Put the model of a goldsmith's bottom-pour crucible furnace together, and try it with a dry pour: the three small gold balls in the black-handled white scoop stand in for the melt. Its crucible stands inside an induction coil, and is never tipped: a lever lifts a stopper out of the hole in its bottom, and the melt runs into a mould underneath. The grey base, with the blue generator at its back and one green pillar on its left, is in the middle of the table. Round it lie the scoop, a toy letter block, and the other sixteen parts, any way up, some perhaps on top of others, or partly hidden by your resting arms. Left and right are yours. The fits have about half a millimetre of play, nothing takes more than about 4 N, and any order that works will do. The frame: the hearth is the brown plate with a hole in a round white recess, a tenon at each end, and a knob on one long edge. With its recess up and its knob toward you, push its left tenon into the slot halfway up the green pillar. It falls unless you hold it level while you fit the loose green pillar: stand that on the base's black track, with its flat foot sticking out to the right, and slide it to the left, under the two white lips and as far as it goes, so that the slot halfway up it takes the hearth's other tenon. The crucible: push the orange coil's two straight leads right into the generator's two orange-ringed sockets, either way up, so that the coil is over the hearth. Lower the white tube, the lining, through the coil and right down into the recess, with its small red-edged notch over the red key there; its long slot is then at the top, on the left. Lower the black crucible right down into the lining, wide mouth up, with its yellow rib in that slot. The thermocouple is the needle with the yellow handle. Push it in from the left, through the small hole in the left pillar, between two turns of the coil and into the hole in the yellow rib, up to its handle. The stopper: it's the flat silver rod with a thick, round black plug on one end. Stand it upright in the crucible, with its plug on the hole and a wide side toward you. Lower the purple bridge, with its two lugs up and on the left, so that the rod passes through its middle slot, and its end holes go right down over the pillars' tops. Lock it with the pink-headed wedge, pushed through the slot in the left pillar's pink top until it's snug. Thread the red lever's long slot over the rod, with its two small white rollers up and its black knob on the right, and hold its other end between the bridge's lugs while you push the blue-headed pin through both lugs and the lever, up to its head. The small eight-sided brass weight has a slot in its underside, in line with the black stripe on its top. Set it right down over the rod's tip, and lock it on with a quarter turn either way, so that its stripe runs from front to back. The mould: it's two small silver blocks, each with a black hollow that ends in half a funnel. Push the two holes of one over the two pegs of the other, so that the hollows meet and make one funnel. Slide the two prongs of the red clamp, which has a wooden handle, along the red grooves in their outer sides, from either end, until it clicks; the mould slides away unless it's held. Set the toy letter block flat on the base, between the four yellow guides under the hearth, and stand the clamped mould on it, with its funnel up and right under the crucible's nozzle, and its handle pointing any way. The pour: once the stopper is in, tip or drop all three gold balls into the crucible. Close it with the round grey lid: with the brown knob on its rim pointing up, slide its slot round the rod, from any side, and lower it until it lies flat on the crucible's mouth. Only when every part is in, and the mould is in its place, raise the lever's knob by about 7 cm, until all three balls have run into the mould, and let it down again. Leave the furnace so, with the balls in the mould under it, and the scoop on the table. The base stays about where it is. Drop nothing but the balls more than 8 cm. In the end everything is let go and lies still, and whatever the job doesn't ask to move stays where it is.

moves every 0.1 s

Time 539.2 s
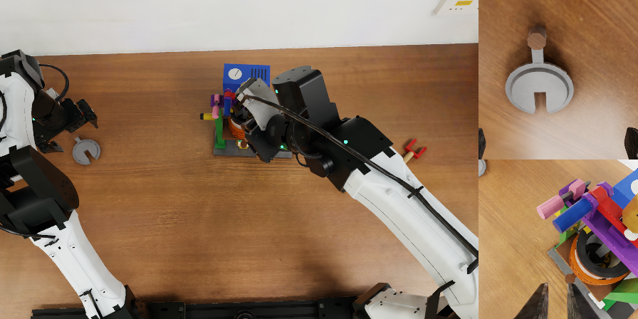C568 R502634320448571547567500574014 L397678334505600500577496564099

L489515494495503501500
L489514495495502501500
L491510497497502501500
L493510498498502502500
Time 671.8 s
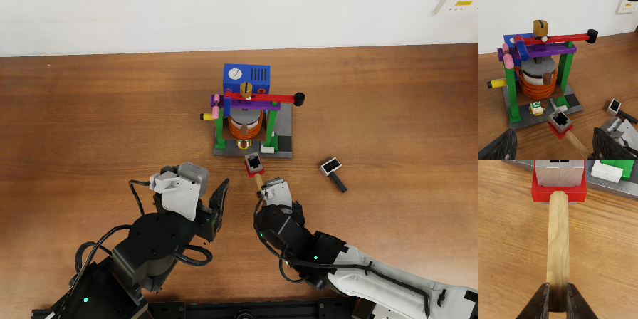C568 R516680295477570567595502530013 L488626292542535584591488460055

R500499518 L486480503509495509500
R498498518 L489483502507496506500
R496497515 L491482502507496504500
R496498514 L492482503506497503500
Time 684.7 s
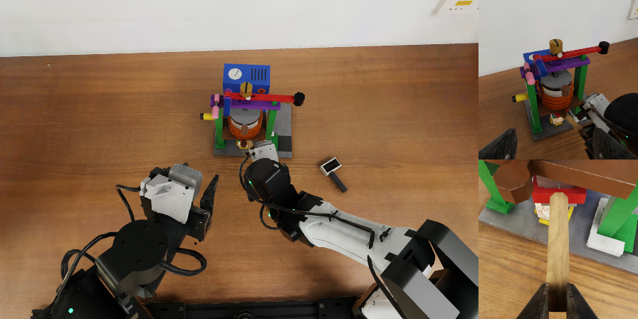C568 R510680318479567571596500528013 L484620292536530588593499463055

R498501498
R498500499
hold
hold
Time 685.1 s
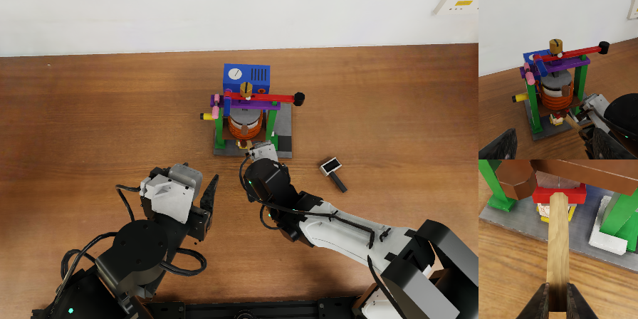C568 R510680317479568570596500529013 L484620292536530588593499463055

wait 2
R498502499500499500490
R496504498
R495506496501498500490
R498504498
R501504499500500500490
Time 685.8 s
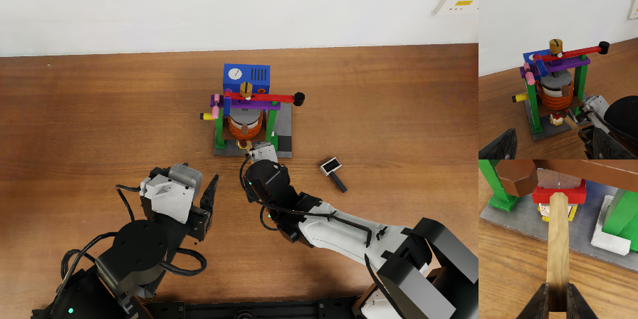C568 R510681317478567571596501529013 L484620292536530588593499463055

R501503499
R501503499
R501503499
R501503499
R501503499
R501503499
R500502499
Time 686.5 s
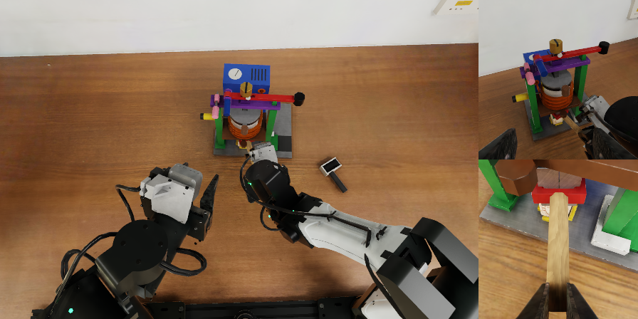C568 R510681317478567571596501529013 L484620292536530588593499463055

R500502499
R501502499
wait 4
R500501500
R500499501
R500499501500500500522
R500499501500500500522
R500499501500500500517
R499497501
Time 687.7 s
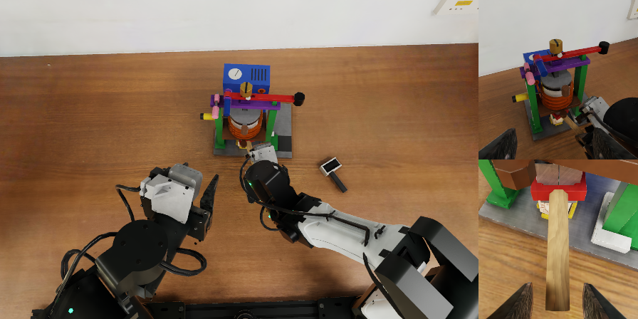C568 R510682317478567571596501529034 L484620292536530588593499463055

R499497501
R499496501
R499494498
R498491494
R501483487
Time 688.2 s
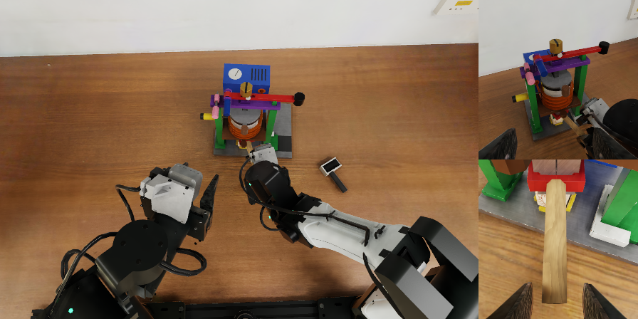C568 R511683316480570569596499529034 L484620292536530588593499463055

R503473481503500503500
R502467482504500504500
R502469486505501504500
R501479492504502503500
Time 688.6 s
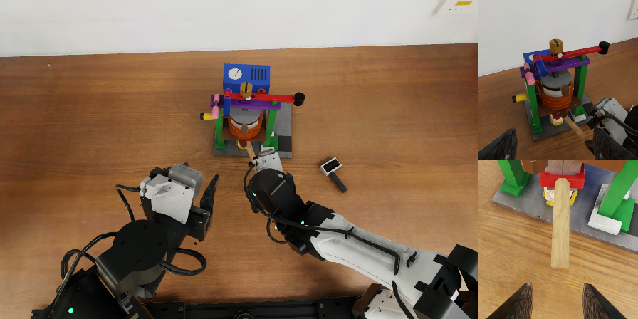C568 R512677310477569569595500531034 L484620292536530588593499463055

R501487496503502502500
R501491499502502502500
R501491499503502502500
R500491500503502502500
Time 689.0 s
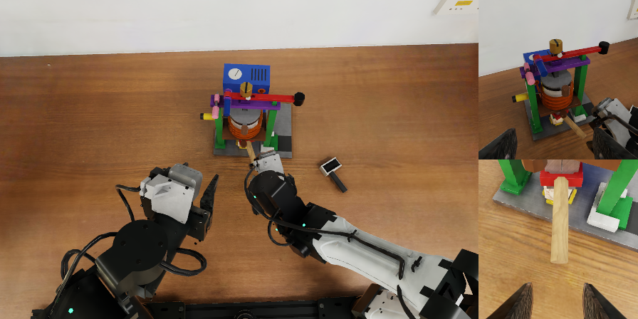C568 R512676309478569569595500530034 L484620292536530588593499463055

R500490500503502502500
R499491501503501502500
R500494501
R500497500
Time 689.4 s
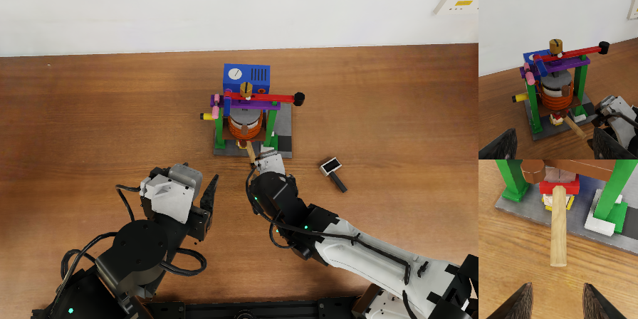C568 R512674309478567571596500529034 L484620292536530588593499463055

hold
hold
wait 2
R500498502499501503506
R502496504499502506506
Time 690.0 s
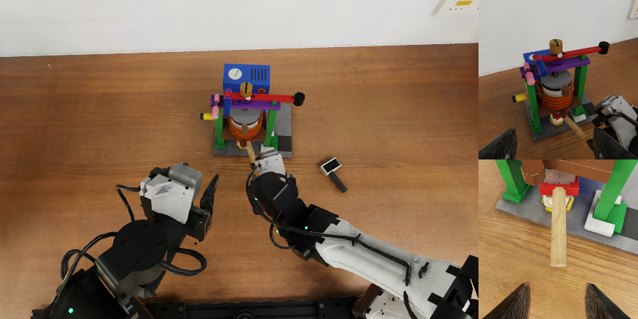C568 R512674309478566571596501529038 L484620292536530588593499463055

R503492506498504513500
R503489508496505518500
R505487509495506522500
R504486508494506524500
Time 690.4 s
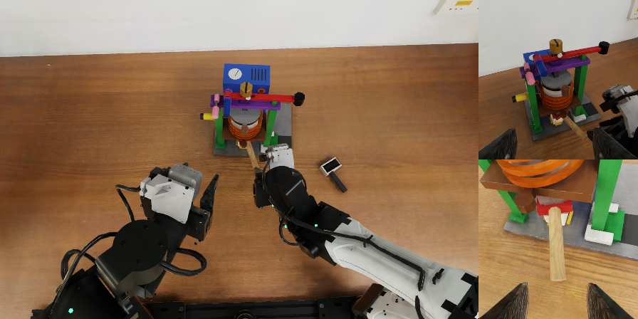C568 R514669312471562573596518522039 L484620292536530588593499463055

R504485507494505526500
R504484506494505526500
R504483505494504526500
R504482504494503527500
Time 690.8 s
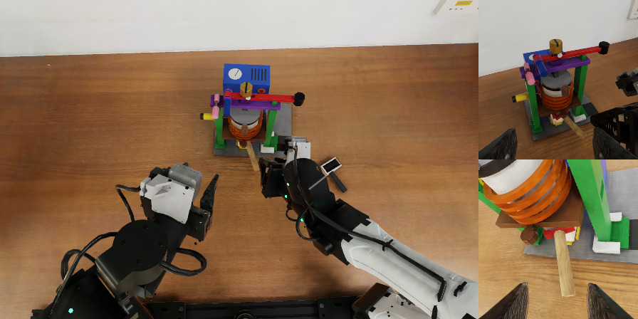C568 R516662315462555574589543514039 L484620292536530588593499463055

R505480504494502527500
R505480502494501527500
R505480504494500527500
R505481505494500527500
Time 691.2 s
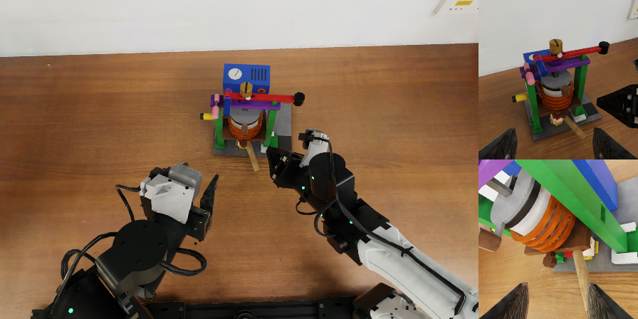C568 R519654318452545576575566509039 L484620292536530588593499463055

R506484509494499527500
R506487511494499526500
R509489513493498526500
R510493513492497526500
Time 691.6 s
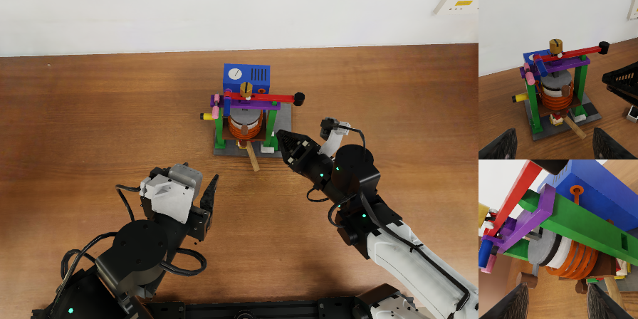C568 R523646322445530578556582507039 L484620292536530588593499463055

R513497513491495526500
R515497511490494525500
R519497508490492525500
R520494506491491525500
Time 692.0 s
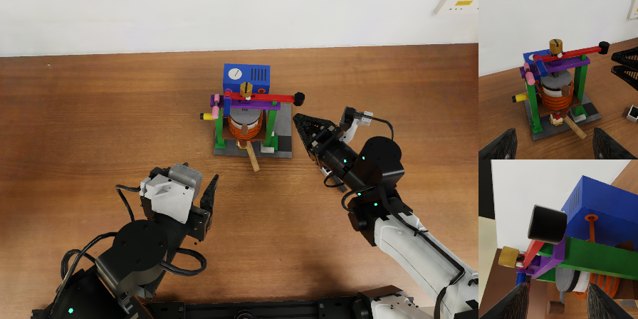C568 R531639329439513578529595506039 L484620292536530588593499463055

R512501502491491518500
R511505498490490516500
R512504498492490514500
R516503499493491513500
